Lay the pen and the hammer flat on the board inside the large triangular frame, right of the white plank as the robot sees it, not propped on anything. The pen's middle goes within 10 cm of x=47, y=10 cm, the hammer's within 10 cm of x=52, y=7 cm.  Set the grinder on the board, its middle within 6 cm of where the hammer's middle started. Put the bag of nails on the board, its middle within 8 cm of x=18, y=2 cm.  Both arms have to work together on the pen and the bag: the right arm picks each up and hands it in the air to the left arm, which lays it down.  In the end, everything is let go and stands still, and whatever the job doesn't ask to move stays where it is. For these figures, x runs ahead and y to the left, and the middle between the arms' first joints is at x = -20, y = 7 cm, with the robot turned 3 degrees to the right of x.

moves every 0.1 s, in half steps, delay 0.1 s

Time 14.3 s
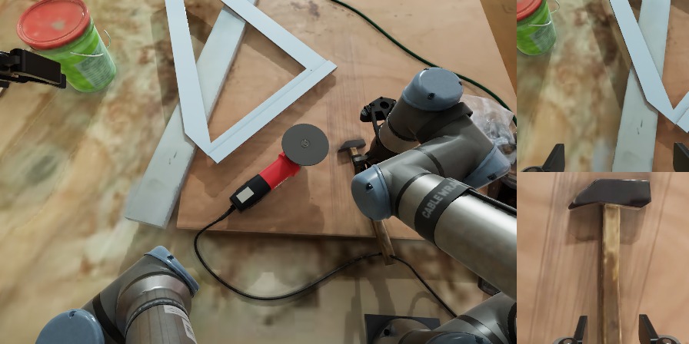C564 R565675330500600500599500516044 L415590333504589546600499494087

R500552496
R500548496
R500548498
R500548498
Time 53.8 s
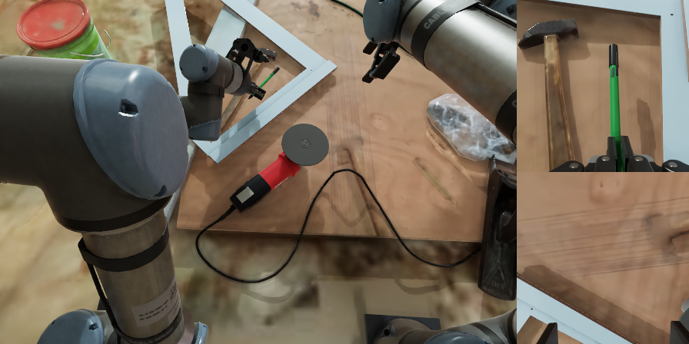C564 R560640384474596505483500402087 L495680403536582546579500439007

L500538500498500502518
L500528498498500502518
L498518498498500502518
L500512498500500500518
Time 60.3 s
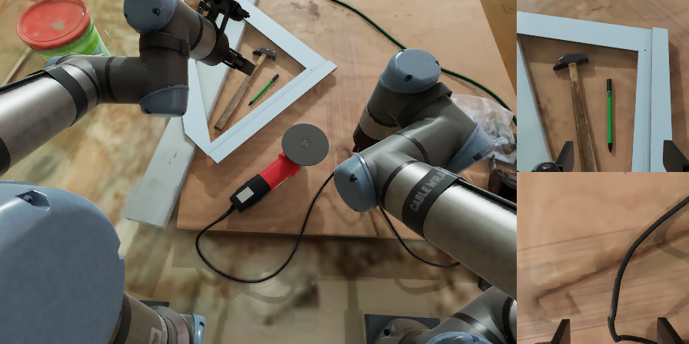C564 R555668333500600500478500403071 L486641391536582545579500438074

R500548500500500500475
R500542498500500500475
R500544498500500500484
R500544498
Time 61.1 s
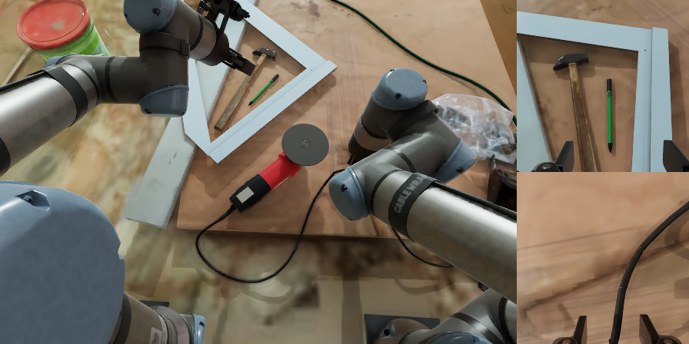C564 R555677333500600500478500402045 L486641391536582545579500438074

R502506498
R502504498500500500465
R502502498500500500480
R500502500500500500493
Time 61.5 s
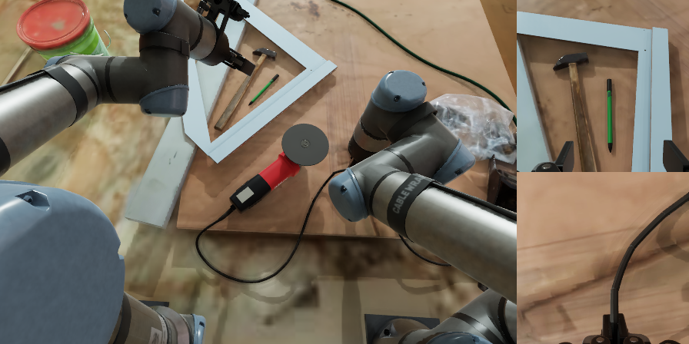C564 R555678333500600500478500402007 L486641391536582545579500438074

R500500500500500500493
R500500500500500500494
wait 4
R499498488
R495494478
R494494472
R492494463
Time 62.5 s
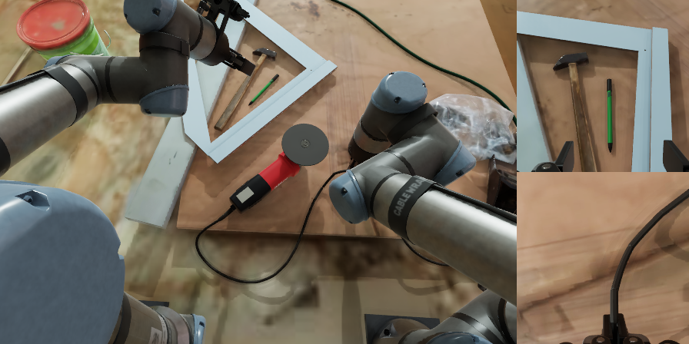C564 R555678332500600500478500402006 L486641391536582545579500438074

R490494459
R491494455
R491494453
R491496451
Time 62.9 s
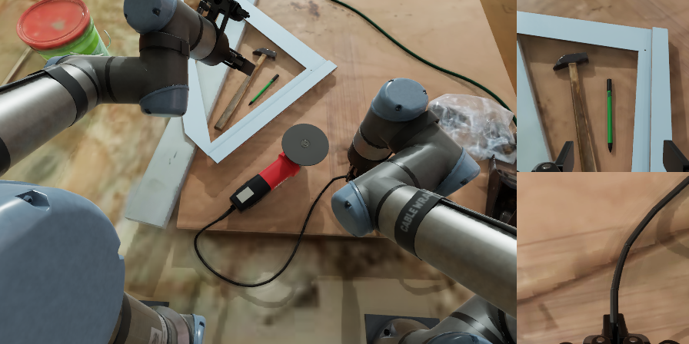C564 R554677328500600500478500402006 L486641391536582545579499438074

R491496451
R489498451
R489500451
R489500451
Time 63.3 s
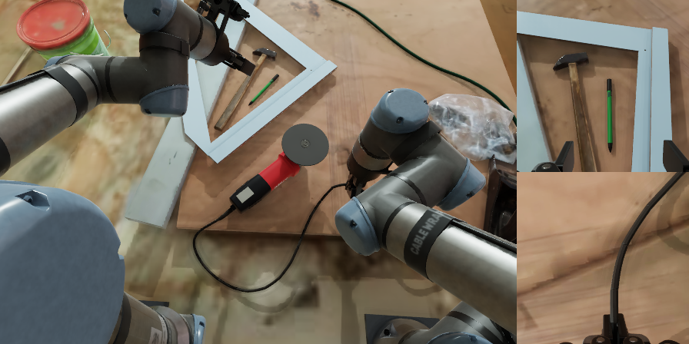C564 R552677322500600500478500402006 L486641391536582545579499438074

R489502451
R489502451
R489502451
R492502461
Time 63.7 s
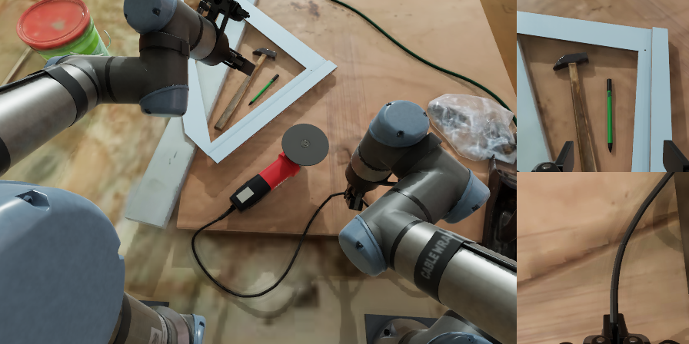C564 R551677316500600500478500402006 L486641391536582545579499438074

R492502461
R492502459
R491502457
R491502453
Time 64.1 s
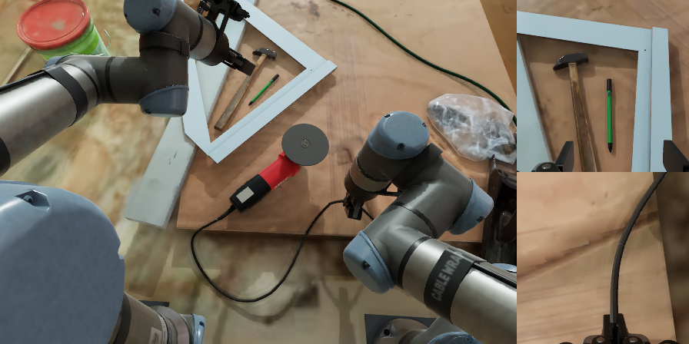C564 R550677311500600500478500402006 L486641391536582545579499438074

R491502453
R491502451
R492502461
R492502461
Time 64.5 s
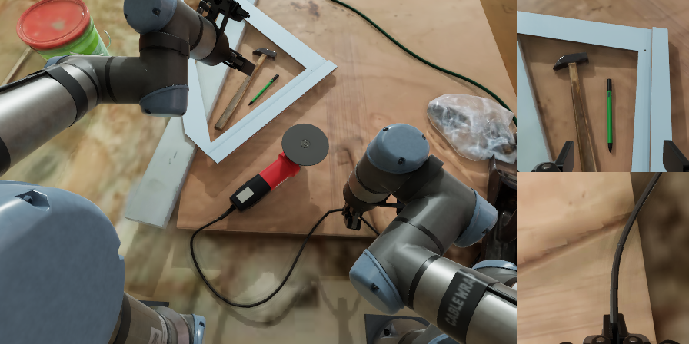C564 R549677306500600500478500402006 L486641391536582545579499438074

R492502461
R491502457
R491504453
R489504451
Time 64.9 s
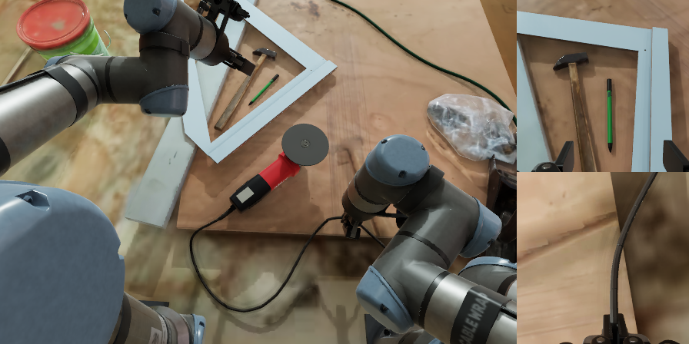C564 R547677301500600500478500402006 L486641391536582545579499438074

R489504451
R492502461
R492506463498500500494
R492508463
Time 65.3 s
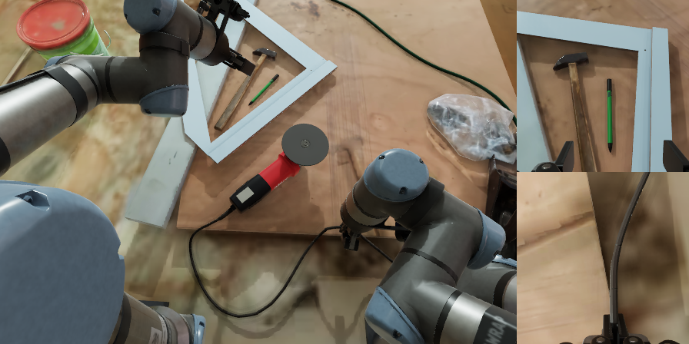C564 R546677296500600500478500402006 L486641391536582545579499438074

R490512459496500500494
R491514455
R491514453494500500494
R492514459
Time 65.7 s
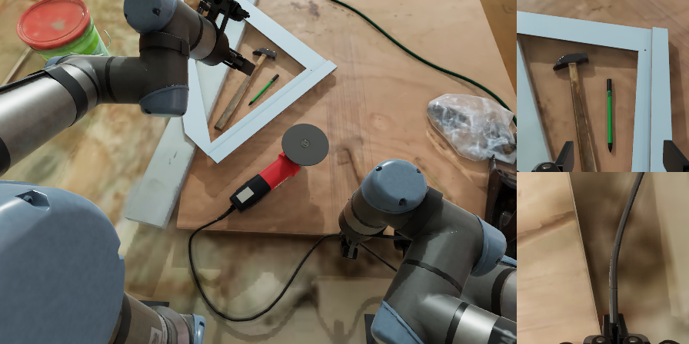C564 R545679291500600499478499402006 L486641391536582545579499438074

R492516459494500500494
R492520461492500500494
R490524459492500500494
R490526459490500499494
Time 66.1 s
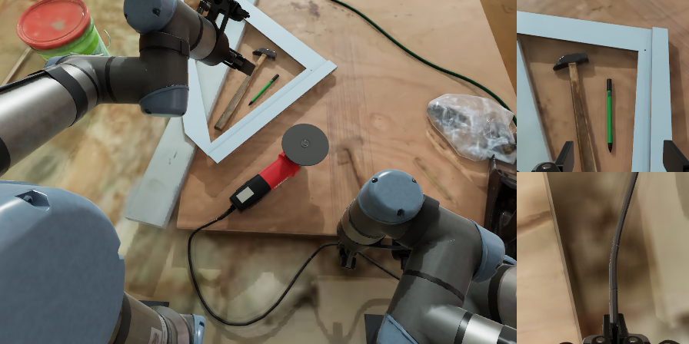C564 R544680286500600497478497403006 L486641391536582545579499438074

R490526461492500500494
R490528461490500499494
R492530463490500499494
R492528465490500501494
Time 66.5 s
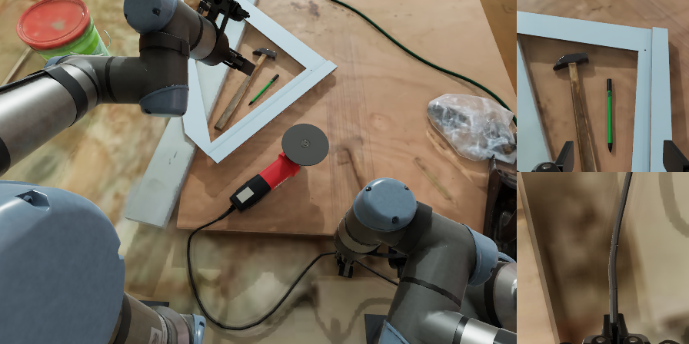C564 R543683282500600493478493403006 L486641391536582545579499438074

R495522476492500502539
R497514484496500500539
R499508490498500500539
R498504494498500500539
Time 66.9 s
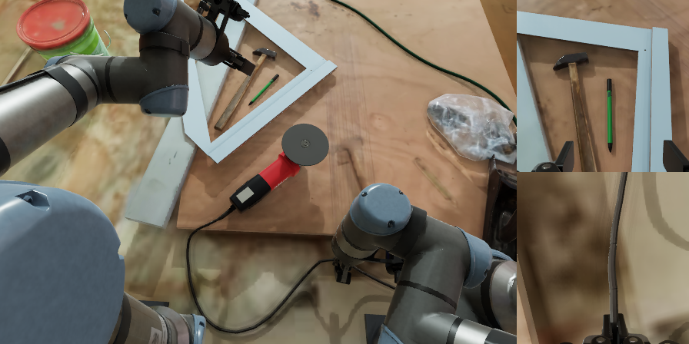C564 R542686279500599490478490403010 L486641391536582545579499438074

R500502498500500500531
R500502498500500500516
hold
hold
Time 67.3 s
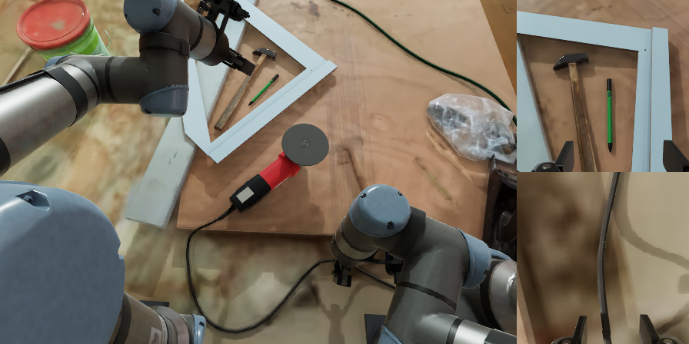C564 R542686278500599490478490403045 L486641391536582545579499438074

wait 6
R500484502
R500470506
R501432514
R503400522
R510372537500500500520
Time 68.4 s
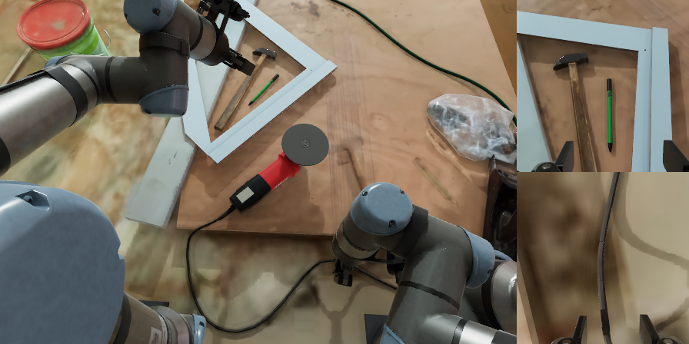C564 R542683279500599490478490403045 L486641391536582545579499438074

R517352549500500500520
R525348558500500500536
R530348562500500500536
R527372554500500500533
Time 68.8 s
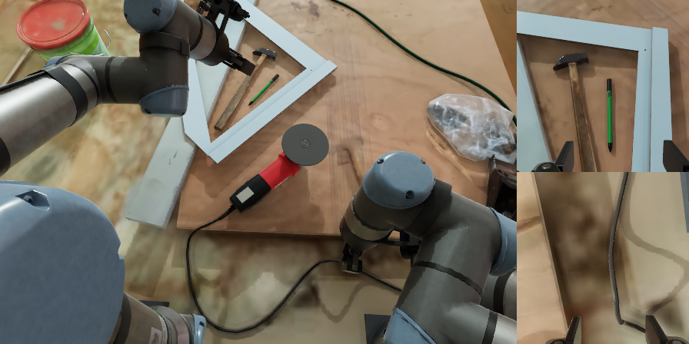C564 R544667284500599490478490403060 L486641391536582545579499438074

R523394546500500500522
R516428531500500500514
R511456521500500500506
R507476510
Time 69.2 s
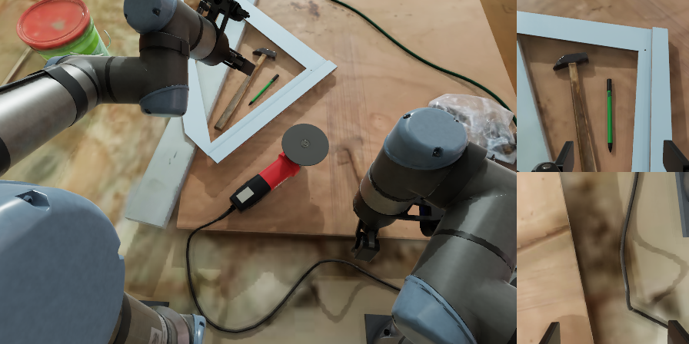C564 R546654289500599490478490403086 L486641391536582545579499438074

R504488506
R502494504
R502496502
hold
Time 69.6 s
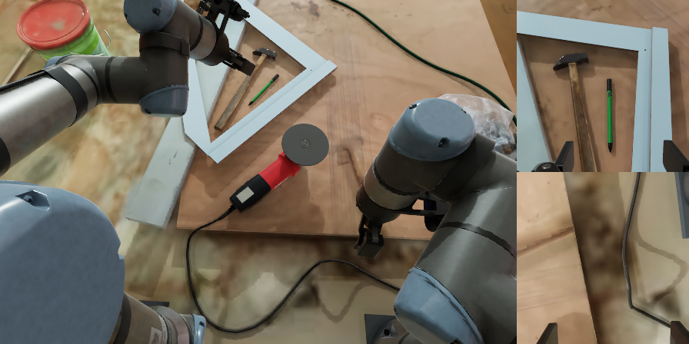C564 R547652290500599490478490403087 L486641391536582545579499438074

hold
R500496504
R499494510500498502500
R497488520500494502500
R496484534500492502500
R495478550502488502500
R496472568502484504500
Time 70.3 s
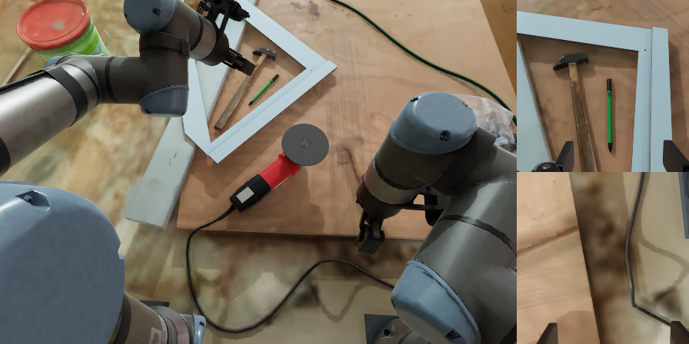C564 R547651292500599490480490403087 L486641391536582545579499438074

R497468586502480504500
R500466602502476504500
R507464619504472506500
R514466635504468506500
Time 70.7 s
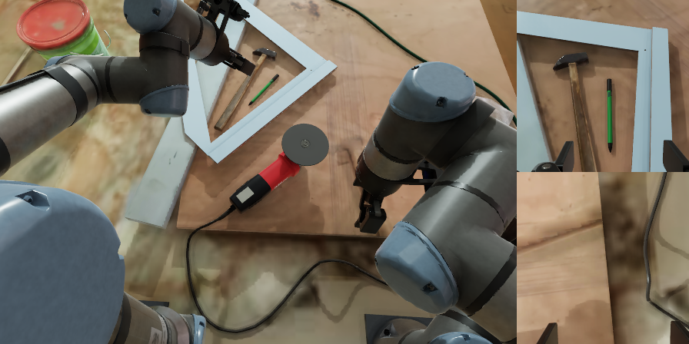C564 R547647302499600490488490401087 L486641391536582545579499438074

R525468652506466506500
R536472667506464504500
R551478679506462504500
R567486688506460504500
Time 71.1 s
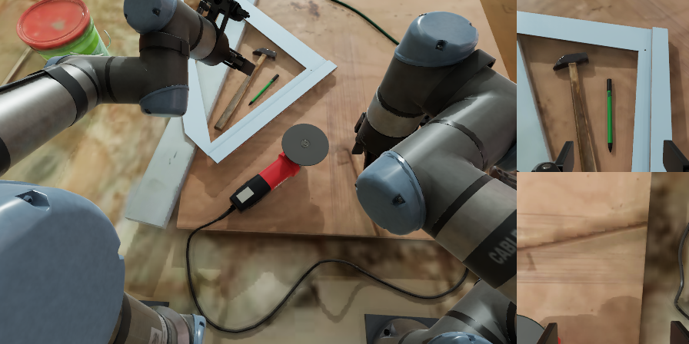C564 R549643319498600492502492400087 L486641391536582545579499438074

R586494698506458504500
R606504703506456504500
R626514704506456502500
R648526703506456502500
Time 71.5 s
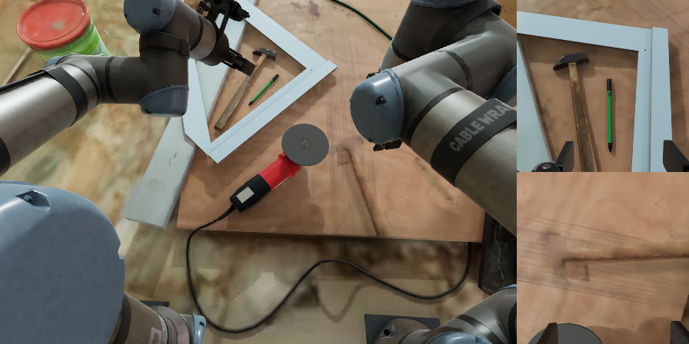C564 R558642342497600494519495402087 L486641391536582545579499438074

R668536699506456502500
R635532649506466502500
R650538641506466500500
R664546634504466500500
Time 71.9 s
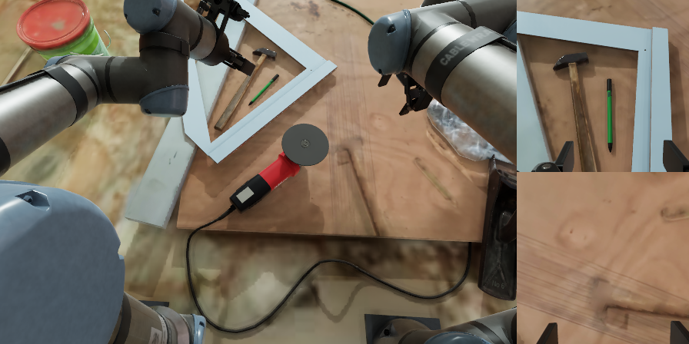C564 R575645365497600496536497407087 L486641391536582545579499438074

R690558636504464500500
R714568633504462500500
R672556601504470500500
R681562589504470498500
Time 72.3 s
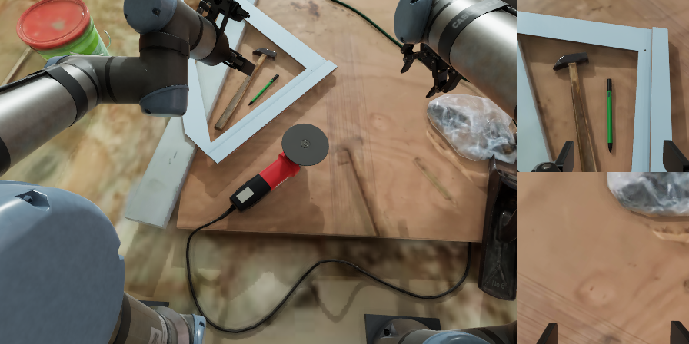C564 R596651381498600497549499413087 L486641391536582545579499438074

R687568580504470498500
R704576573504468498500
R714582565502468498500
R715584553502468498500
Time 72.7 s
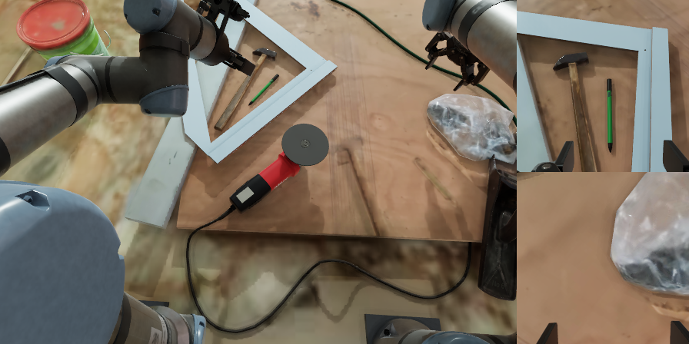C564 R619659391498600499560500420087 L486641391536582545579499438074

R706582541502470498500
R691578528502474498500
R669570518502476498500
R644560511502480498500
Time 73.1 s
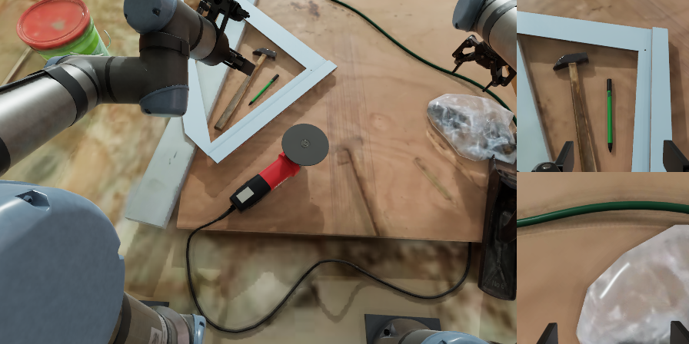C564 R643669397499600499570500428087 L486641391536582545579499438074

R614550505500484498500
R582536501500490498500
R552524501500494500500
R530514500
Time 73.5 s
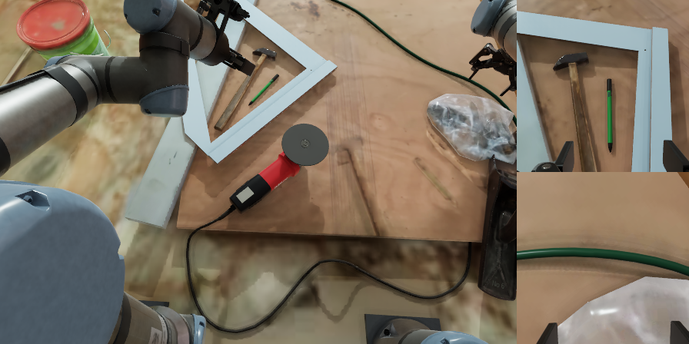C564 R658675398500600500574500433087 L486641391536582545579499438074

R516508501
R508506500
R504504500
hold
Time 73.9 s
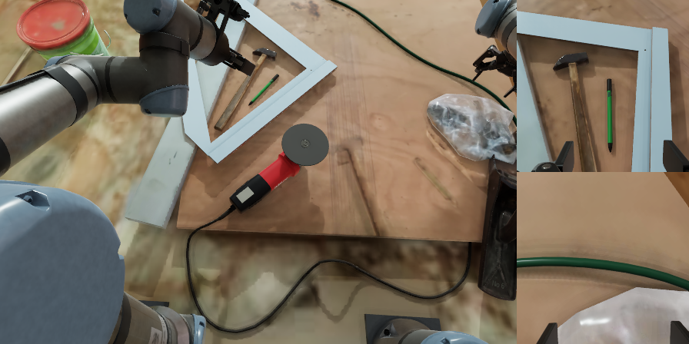C564 R660676398500600500575500434087 L486641391536582545579499438074

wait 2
R502514500
R502524500
R500528500
R500538500
R498542498
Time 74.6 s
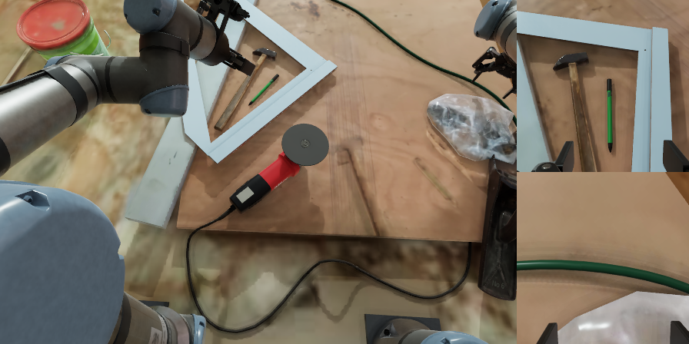C564 R661678398500600500575500434087 L486641391536582545579500438074

R500546498
R498550498
R498544498
R498544498
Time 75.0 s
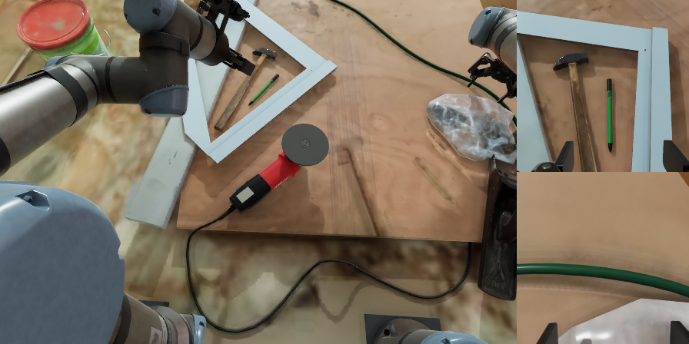C564 R661683398500600500575500434087 L486641391536582545579500438074

R500546498
R500540498
R491532489
R483520481
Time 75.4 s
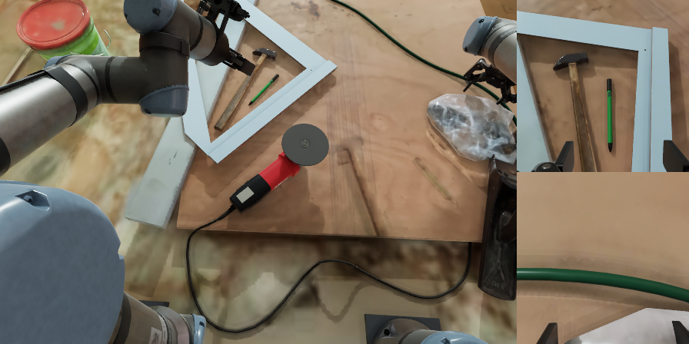C564 R661688398500600500575500434087 L486641391536582545579500438074

R476512472
R470504470
R466498468
R464498468
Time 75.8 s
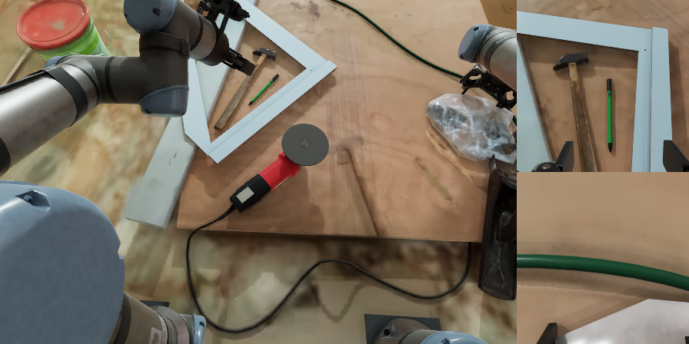C564 R659691395500600500575500434087 L486641391536582545579500438074

R462496466
R462496466
R462496466
R468496472
